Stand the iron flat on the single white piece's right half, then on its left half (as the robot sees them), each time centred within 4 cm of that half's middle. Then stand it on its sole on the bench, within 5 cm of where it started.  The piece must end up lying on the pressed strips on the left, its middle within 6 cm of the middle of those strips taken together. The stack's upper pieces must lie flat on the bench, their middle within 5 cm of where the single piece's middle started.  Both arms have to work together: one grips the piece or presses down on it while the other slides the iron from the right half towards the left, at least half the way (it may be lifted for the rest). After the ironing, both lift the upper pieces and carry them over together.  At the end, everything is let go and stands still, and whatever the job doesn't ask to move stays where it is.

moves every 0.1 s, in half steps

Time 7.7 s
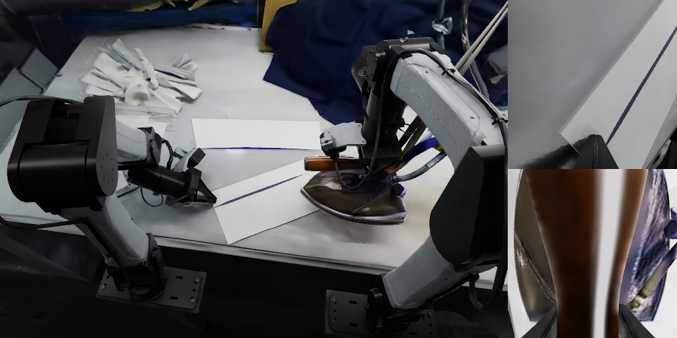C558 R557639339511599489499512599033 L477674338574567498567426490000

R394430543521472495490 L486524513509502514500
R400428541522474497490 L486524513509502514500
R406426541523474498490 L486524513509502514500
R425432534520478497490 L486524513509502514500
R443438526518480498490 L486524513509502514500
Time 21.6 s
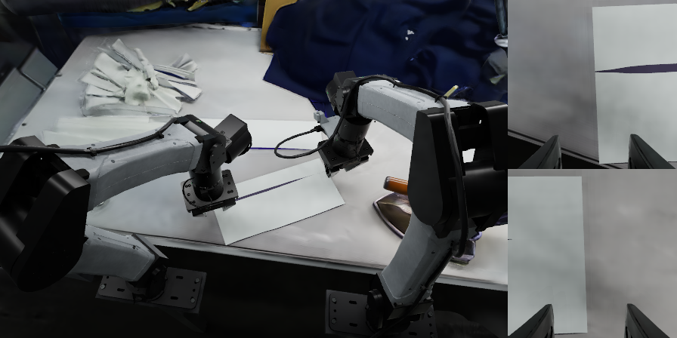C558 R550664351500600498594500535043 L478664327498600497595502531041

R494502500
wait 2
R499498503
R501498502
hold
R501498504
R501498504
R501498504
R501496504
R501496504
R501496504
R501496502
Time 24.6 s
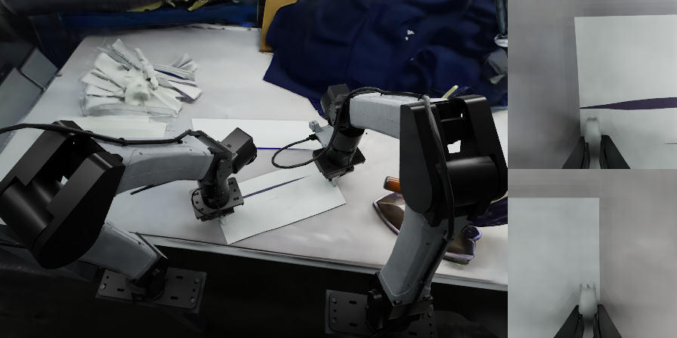C558 R549673352500600500594500535008 L481674328500600500594500533008

R499514485 L492512490495498504492
R499514485 L492510490
R499514485 L492510490
R499514485 L492510490
R499514485 L492510490
R499514485 L492510490
R499514485 L492510490
R499514485 L492510490
R499488484 L492486490
R497462484 L493462492
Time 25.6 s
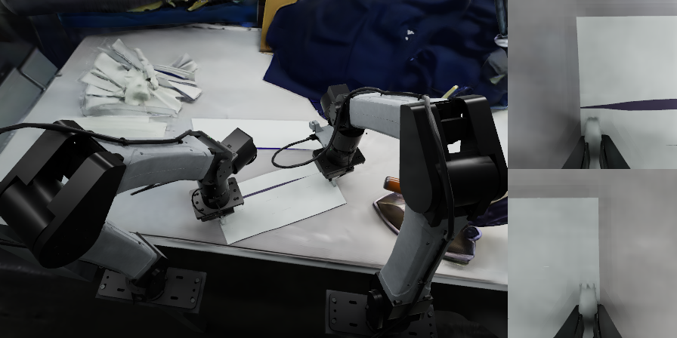C558 R549673352500600500594500535008 L480674328499600500594501534008

R485428482 L501428497
R474396481 L510396503
R464370489 L519376512
R461362484 L522372516
R459380487497506503493 L487388517498504501492
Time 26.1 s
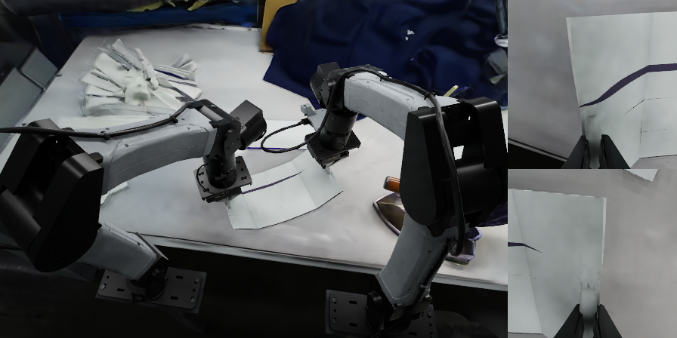C558 R542658353500600500593500537008 L485658333501600500594499534008

R461398492494510502493 L453406516494506506492
R441426508490518514493 L409434536493514509492
R420452519486522526493 L382452556493524511492
R401482526478526535493 L368464571493532511492
R393492527476528540493 L369472581493540511492
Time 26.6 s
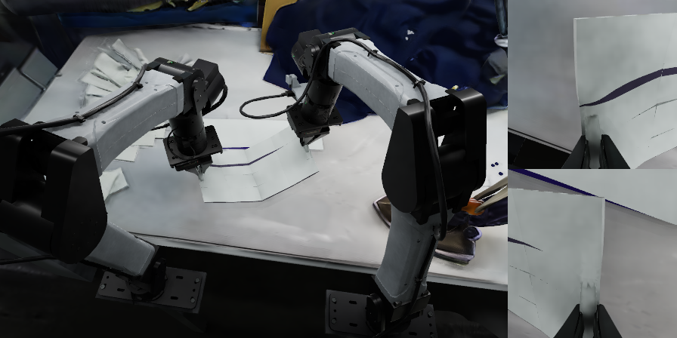C558 R527648361487599500595512528008 L468649345499600497594502534008

R385488529478528541493 L370476589496544512492
R380482531482526544493 L370476594498546513492
R376480528484526546493 L368476590499546515492
R376482526484526546493 L367476586499546515492
R372482527487524547493 L363478575499540515492
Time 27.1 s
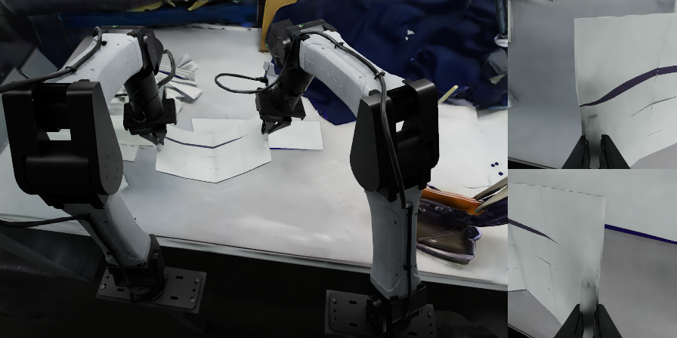C558 R505647370463593497592537511008 L444648364495600495599505516008

R364482530489520548493 L360478567501534515492
R361484527493516547493 L360478555501528515492
R357484526496512548493 L360478548501526515492
R356482524496510548493 L360480542501524515492
R352478526498510549493 L359482540501522515492
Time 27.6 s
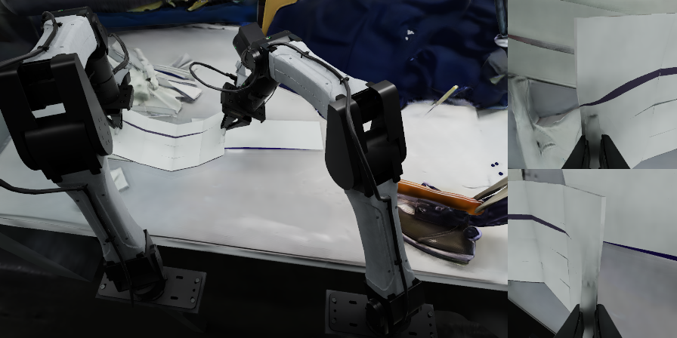C558 R481649374443582499582557501008 L418648374491599496599510505008

R352476526499508551493 L359482538503520514492
R350474525501508551493 L359482538503518514492
R350472526502508550493 L361482538503518514492
R350470526502506548493 L363484537500518513492
R366478523502504537493 L381496531499516511492
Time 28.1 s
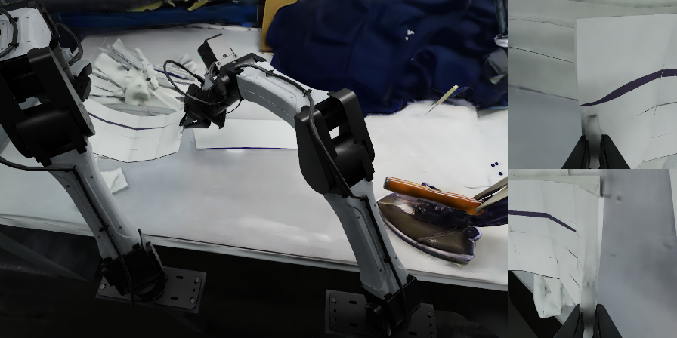C558 R456652378427568504568574495008 L392648383485599499599515498008

R379484519503504528493 L398506525498514507492
R413506511502502518493 L425526511498512505492
R437524509503500514493 L441540508499510504492
R462540511501500510493 L441552506501506504492
R474548515505500509493 L429560510502506506492
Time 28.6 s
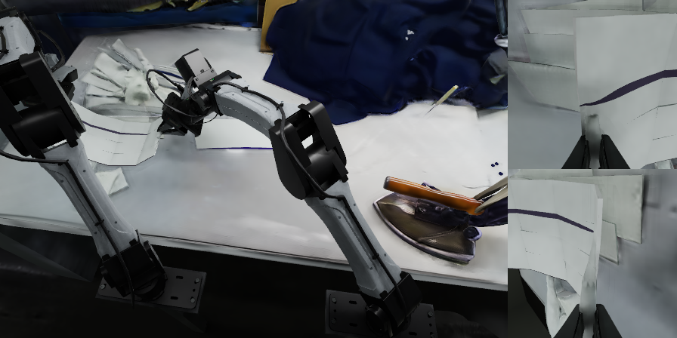C558 R443659379423563504563577492008 L380656385485599498599515494008

R480540515508500510493 L429562510
R483534512508498510493 L435556508
R486534509507498508493 L450536509504504505492
R486534509507498508493 L461524509504504505492
R489522506505498507493 L471512508504504505492
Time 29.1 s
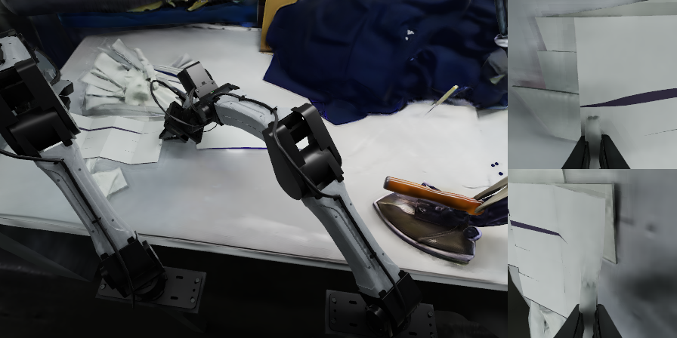C558 R442666379422563504562578493008 L373666386484599498599516494008

R490510508505498507493 L476504504
R490500508507498508493 L479500501
R489496506507498508493 L480498498
R489498506505498507493 L482500498
R491494505505498507493 L482500496
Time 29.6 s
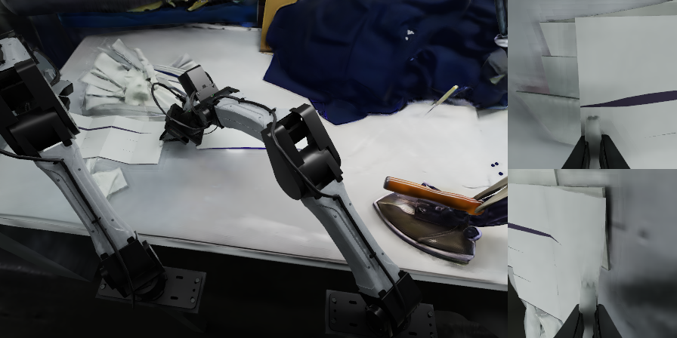C558 R442668380422562505562579493008 L372667386483599499598516493008

R491494505505498507493 L484500497
R493496505504498505493 L489498499
R496500501 L494496502
R499504503 L499494503
R501504502 L500496500
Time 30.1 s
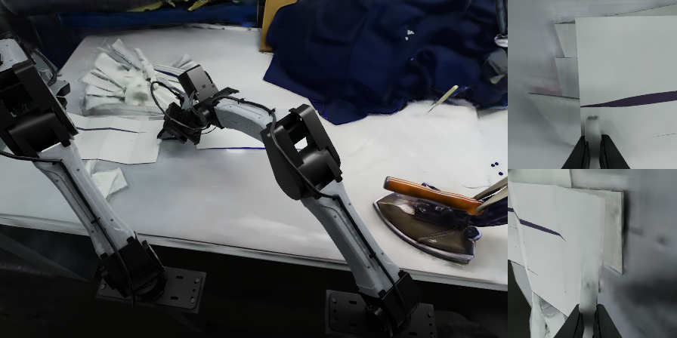C558 R441667380420560505559580495008 L370667386483598500598517493008

R503504501
hold
hold
hold
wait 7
R500498500500500500517 L502498499500500500517
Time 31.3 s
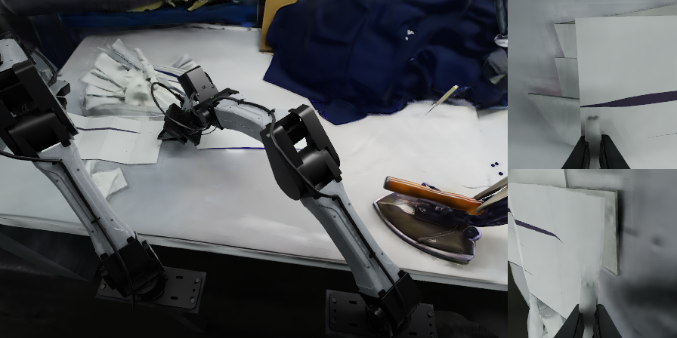C558 R441668380420560505560580495009 L370667386483598500598517493010

R500498500500500500517 L501498497499500498517
R500498500500500500513 L501498497499500498513
hold
hold
hold
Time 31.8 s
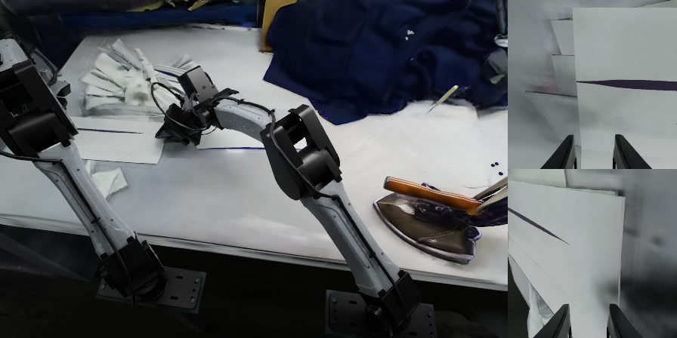C558 R441668380420560505560580495024 L370667386483599499598517493024

R509482501 L501480502
R517466500 L503464501
R537442498 L511440501
R557418495 L520424497
R597414500501498485500 L549436496499496496500
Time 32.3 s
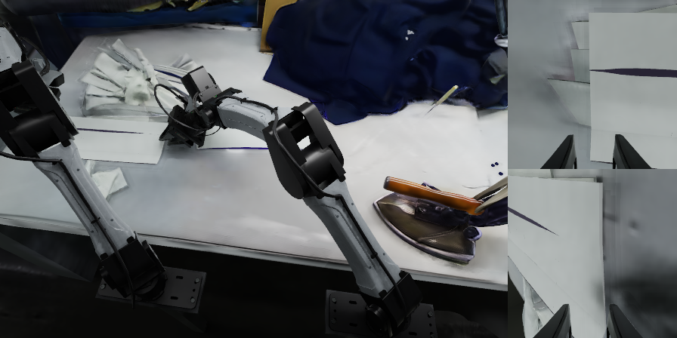C558 R445667379422562503562578493024 L369658387482598500598518493024

R624410510503498473500 L577452497498492494500
R651432509503496461500 L620476497497488491500
R669458505501496449500 L652478505501484491500
R678474502501494441500 L666478508506480492500
R685478497502494438500 L664478515511476494500
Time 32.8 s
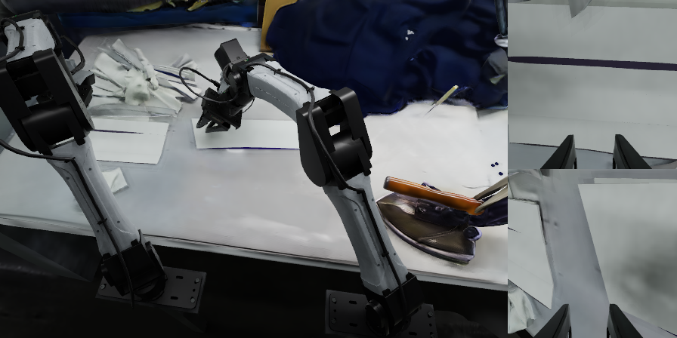C558 R471661383437578502577563494024 L394658385488599492599511496024

R690476493501492436506 L657484520515472495505
R693476490500492434506 L656490522516470492505
R694470492500492434500 L660494521516468490500
R696470491500492434500 L662494522517468488500
R697472489498492433500 L663494520515468488500
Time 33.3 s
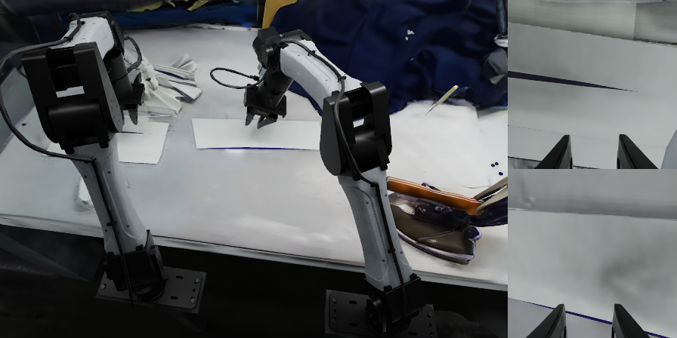C558 R503663387466594500594534496029 L425660387492599491599509506028

R699470488498490433500 L663494518514468487500
R688474488498490439500 L654498517515470488500
R679482486496492444500 L646502511512470487500
R655490484496494459500 L624508510513476489500
R636498478495494472500 L607512509512480492500
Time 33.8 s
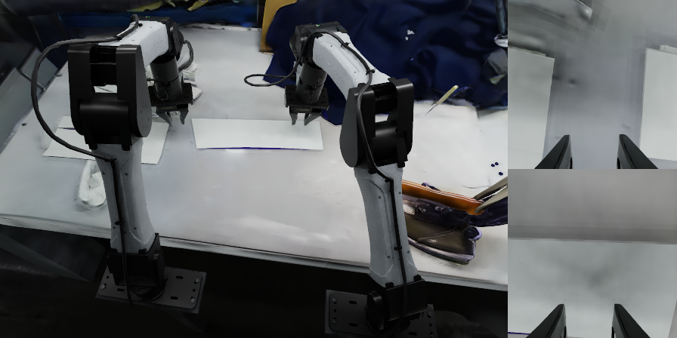C558 R533665388492600498600508499029 L452663389496600493598505517028

R604496477495494480500 L577512507511484494500
R575484491502494487500 L557512506509488495500
R546472497507494489500 L535510503506490494500
R527464497507496491500 L522508501504492494500
R521462493506498492500 L516506499502494495500
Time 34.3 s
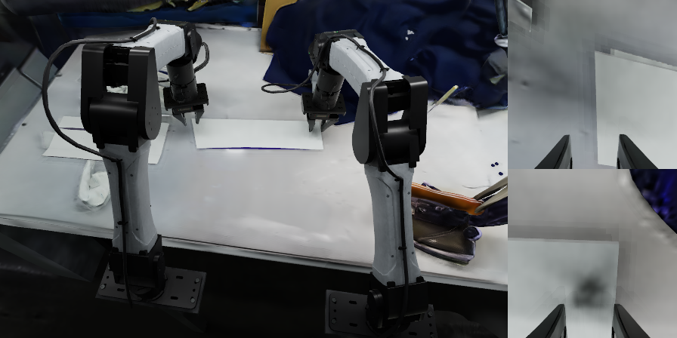C558 R542669387495600496600505501029 L459664390496600496598504521029

R521462493505500490500 L516504497502496495500
R520464491505500490500 L516504497
R520464491505500490500 L516506497
R517468494504500492500 L514502497
R513480495 L513498500
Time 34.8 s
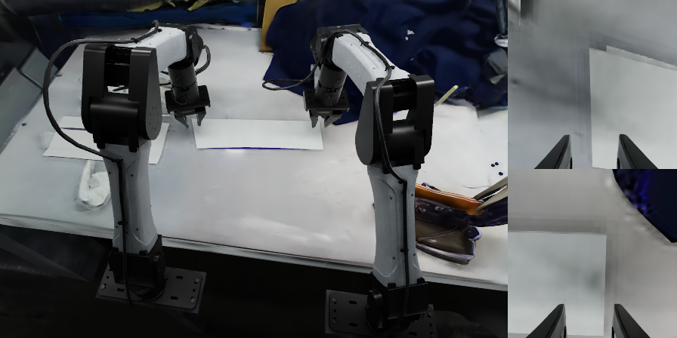C558 R544664387498600500600502501029 L461666389498600496597503523029

R510496492 L507494502
R507504491 L503492501
R505506490 L498492501
R503506490 L498490501
R501504491 L498490501
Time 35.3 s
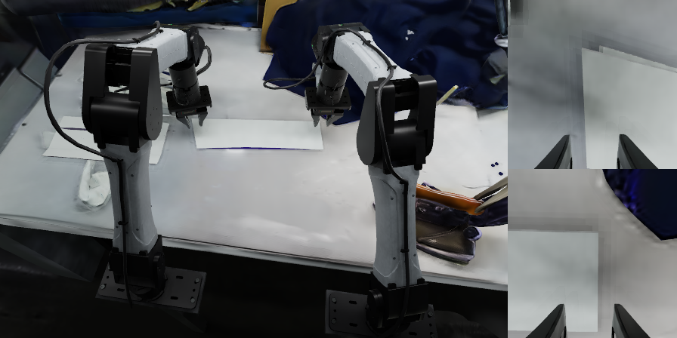C558 R545663387499600500600501501029 L461666389499600496597502523029

R500504494 L498492501
R499504496 L498494501
R499504498
R498504501
R498504501
R498504501
R498504501
R498504501
R498504501
R498504501
R498504501
R498504501
R498516494 L500514500
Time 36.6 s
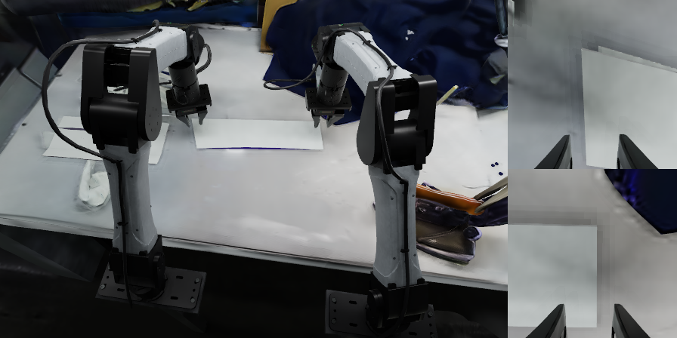C558 R545663386499600498600501501029 L462665390499600498597502523029

R498530488 L500528500
R499536490 L500536500
R498524505509502501500 L501538502
R495504523516502503500 L502534506
R494496525516502503500 L500532506
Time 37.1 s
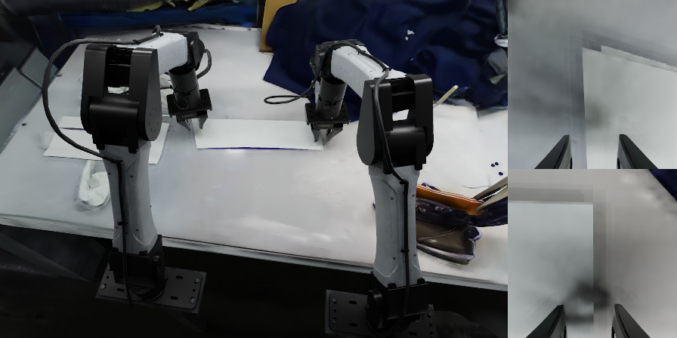C558 R546672381500600492600500501029 L461668389499600498597502523029

R494490525516502503500 L500526506
R494488525514502504500 L501524504
R493488523513502502500 L501522502
R493488523513502502500 L500522500
R493488523513502502500 L500522500
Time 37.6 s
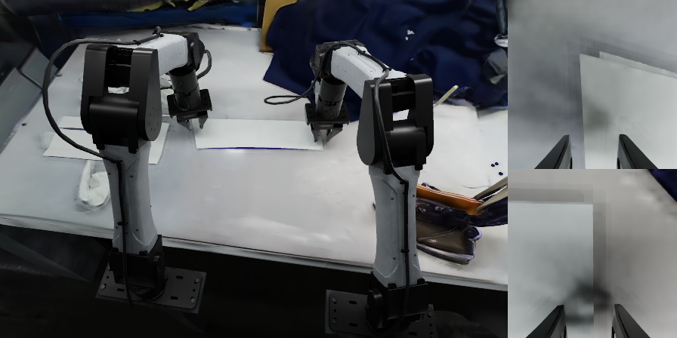C558 R546672381500600492600500501029 L462669390499600499597501523029

R493486523513502502500 L500522500
R495488521513502502500 L500520500
R495488517511502502500 L499520498
R498490505 L499518496
R497492499 L499514496
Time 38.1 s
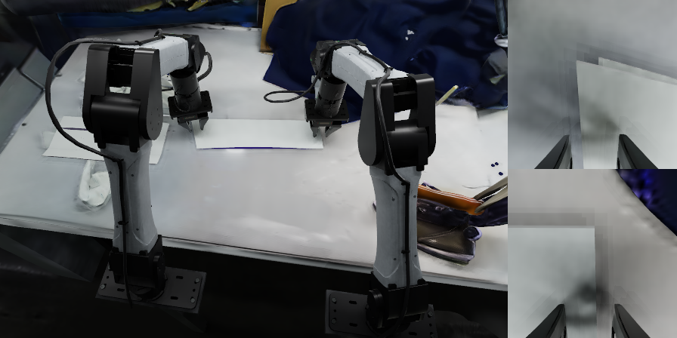C558 R545671385499600499600501500029 L462671390499600498597502523029

R499494496 L499506498
R498498494
R500500494
R500500494
R500500494
R499498496
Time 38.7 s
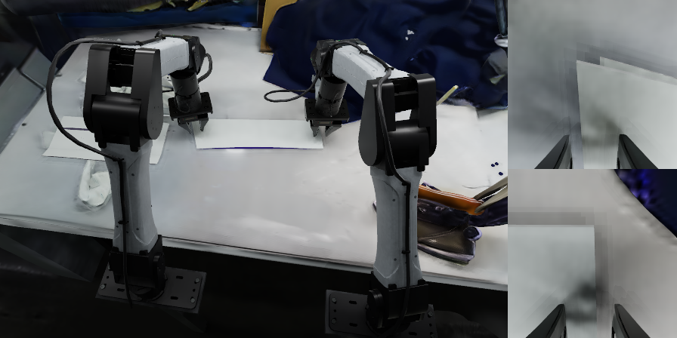C558 R545671385499600499600501500029 L461672389499600497597502523029

R499498496
hold
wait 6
R502498499497500499471 L500498500500500500471
R500498500500498500471 L500498500500500500471
R501498502500498500490 L500498500500500500491
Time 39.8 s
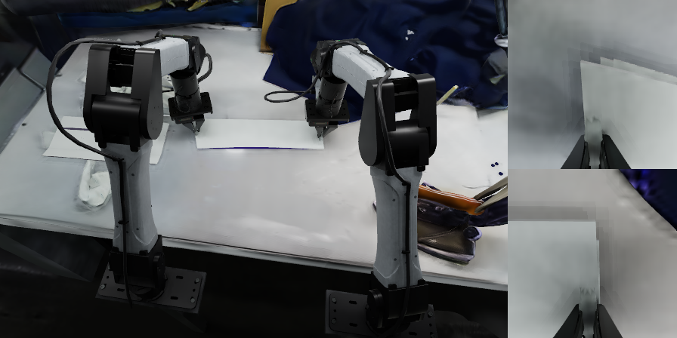C558 R545671384499600498600501500009 L461672389499600498597502523009

R499498504500498500492 L500498500500500500492
R499500504500500500492 L500498500500500500492
R499500504502500499492 L500498500500500500492
R499504504
R499504504
R499504504
R499504504
R499504504
R499504504
R499504504
R499504504
R499504504
R499504503
R499504503
R501504502
R501504502
R500504500
hold
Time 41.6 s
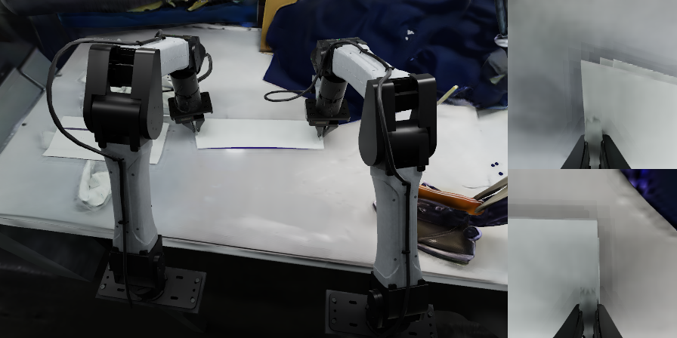C558 R545670384499600498600501500009 L461671390499600498597502523009

hold
hold
hold
hold
R498480501 L502480499
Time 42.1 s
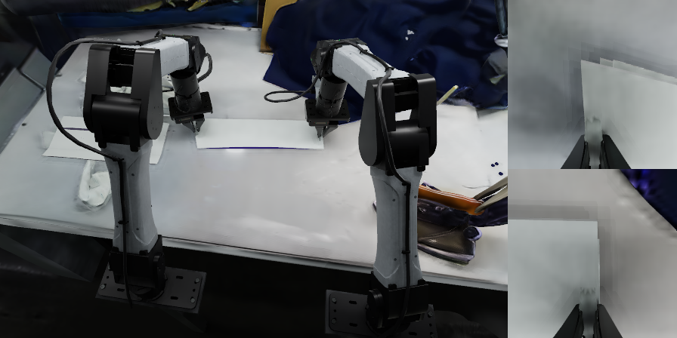C558 R545670384499600498600501500009 L461671390499600498597502523009

R498462501 L502462499
R500440494 L505440490
R501420485 L505428479
R508428444 L511438439
R514436413 L518444405
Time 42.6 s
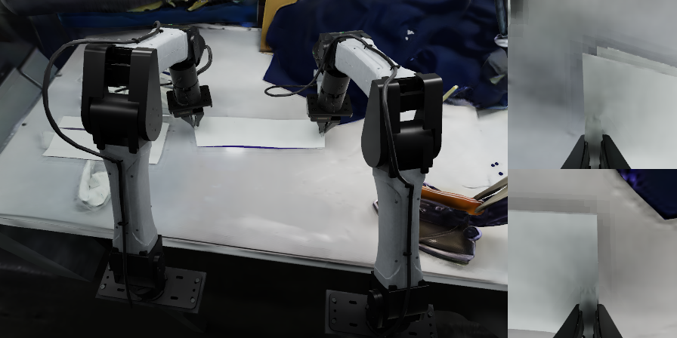C558 R546664381499600498600501500009 L462665387499600497597502522009

R521454378 L523456371
R522472374 L524472362
R522486380 L526484366
R522490387 L526490373506496498492
R522492393507498502492 L525492381508496497492
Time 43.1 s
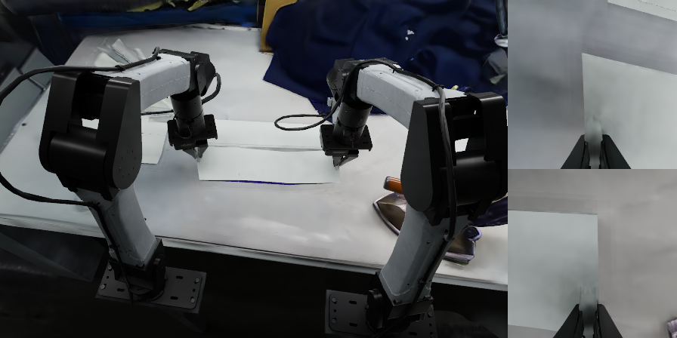C558 R550660352500600495600500500009 L467661359497600494598504521009

R522492397507498502492 L524494386508496497492
R519508426507498502492 L519512413508496497492
R516528450 L514532438506494498492
R511546482 L508550468506494498492
R508554499 L504558488506496498492
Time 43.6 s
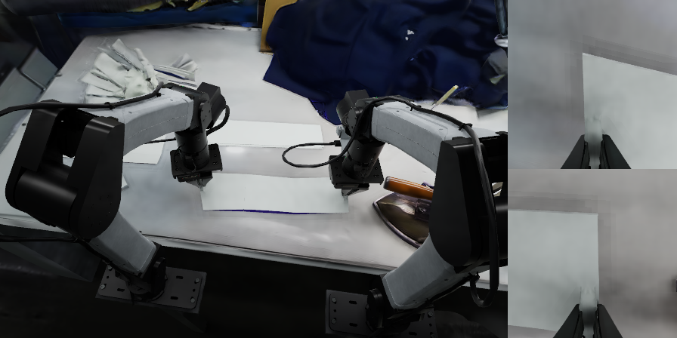C558 R553664336500600496600500500009 L469665343497600494598504521009

R506544513 L503550501508496497492
R507540514 L504544505508498497492
R506530511 L503532503
R505522507 L502522499
R506514504 L501514497
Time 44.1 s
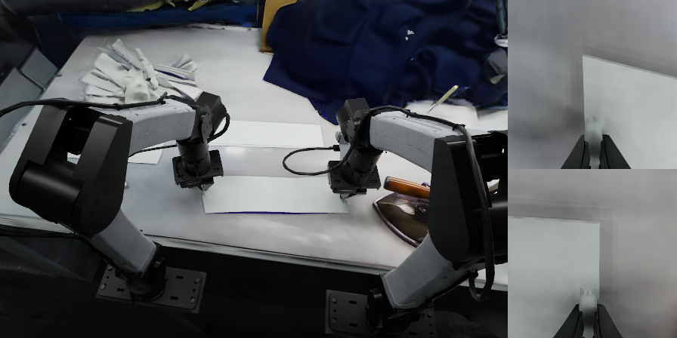C558 R553669338499600499600501500009 L470670344498600497597503522009

R505512502 L501512496
R504512501 L500512494
R504510499 L499512492
R502506499 L499510492
R501502497 L501506496
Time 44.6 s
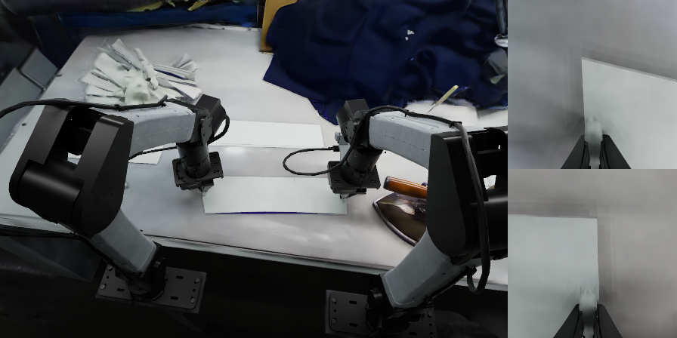C558 R553670338499600499600501501009 L470671344498600498597503523009

hold
hold
hold
R501500497498500501522 L501498497499500498521
R501500497498500501522 L499498498499500498521
R501500497497500499516 L499498498499500498516
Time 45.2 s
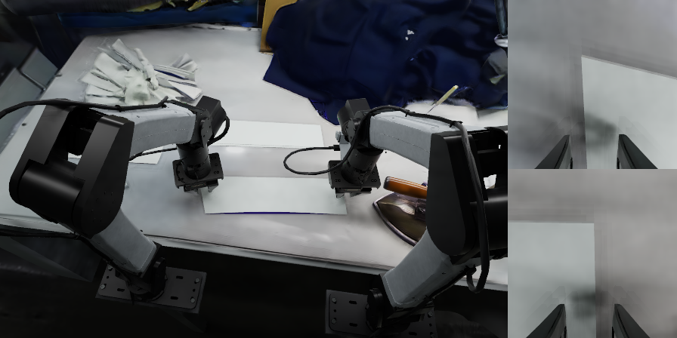C558 R554670339499600500600501500029 L470672343498600497597502523028

R498500494
R498500494
R499498496
R499482496 L499482503
R499466496 L499466503
R499428496498500501512 L501428502500500500512
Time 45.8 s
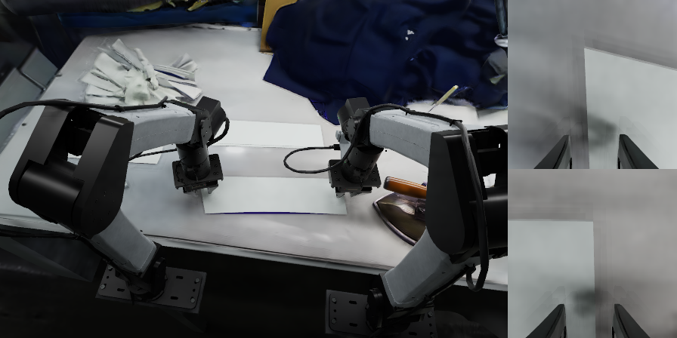C558 R554669339499600499600501500032 L469671342498600495597503523032

R499398496500500500512 L503394508504502499512
R499384492500500500512 L504382511506502498512
R499386485500500500507 L498390501503500501507
R502414476496500499506 L494420487495500504506
R503438472493500498500 L491442486495500504500
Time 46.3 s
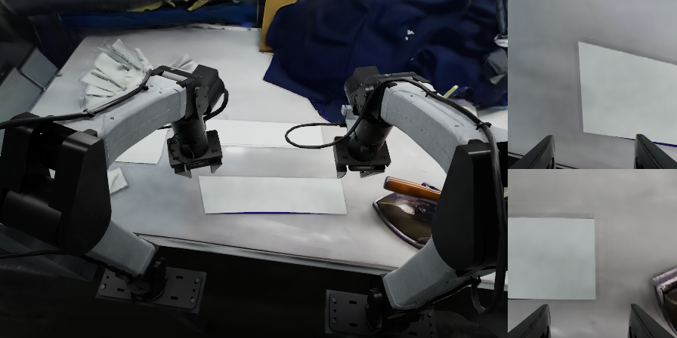C558 R554652342499600501600501500048 L471653345499600499597501523048

R503460472493500498500 L492462488
R501470478 L494474494
R501474485 L498478501
R501476489 L500480506
R500476494 L501480508
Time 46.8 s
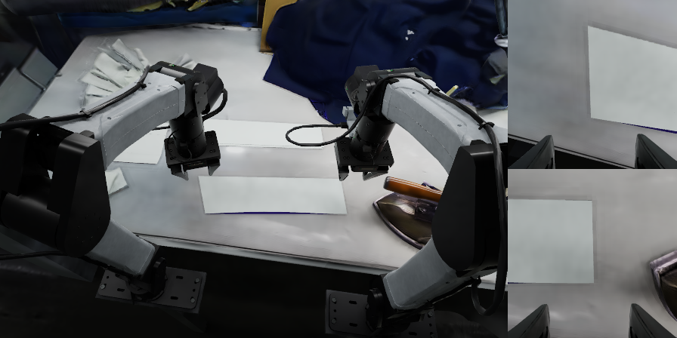C558 R554651339499600497600501500048 L470652343498600495597503523049

R498476494 L501480510
R499478496 L501482508
R499486496 L500488506
R499494498 L501496502
L500500500
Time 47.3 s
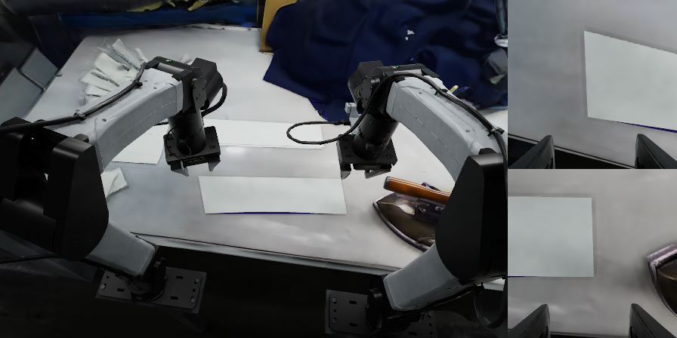C558 R554648339499600499600501500048 L470649344499600498597502523049

hold
hold
hold
hold
hold
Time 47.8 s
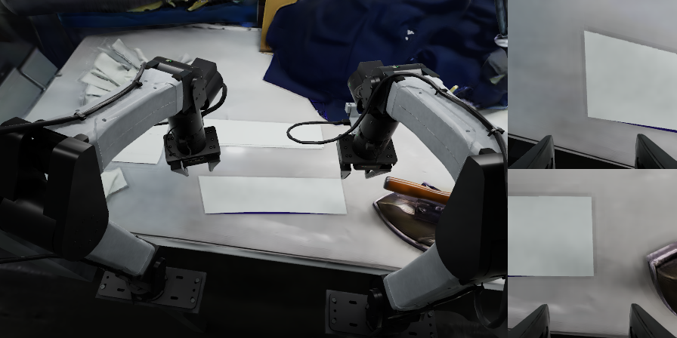C558 R554648339499600499600501500048 L470649344499600498597502523049

hold
hold
hold
hold
hold
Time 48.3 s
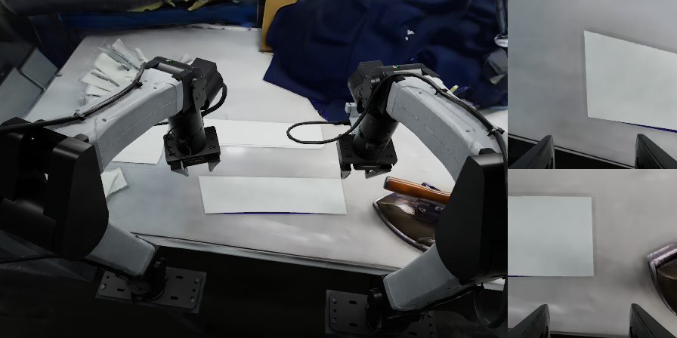C558 R554648339499600499600501500048 L470649344499600498597502523049

hold
hold
hold
hold
hold
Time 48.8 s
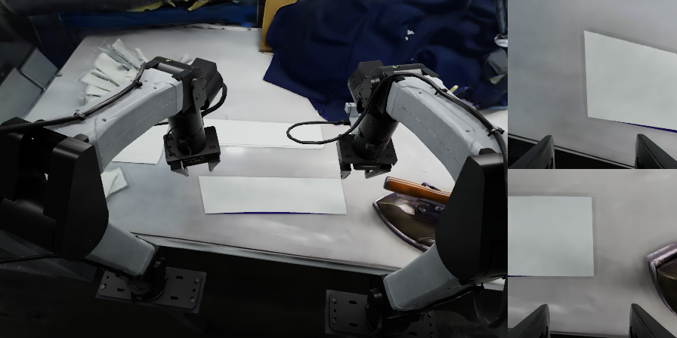C558 R554648339499600499600501500048 L470649344499600498597502523049

done
